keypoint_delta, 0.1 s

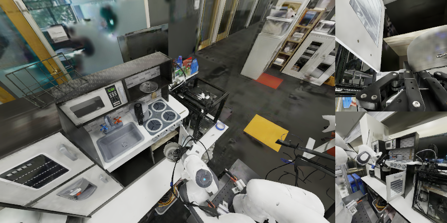R 76 781 391, -19 67 72, -97 1 -26, 8. Camera 987, -1 74 67, 100 1 0

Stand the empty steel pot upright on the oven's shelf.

R477589503513480516527479525
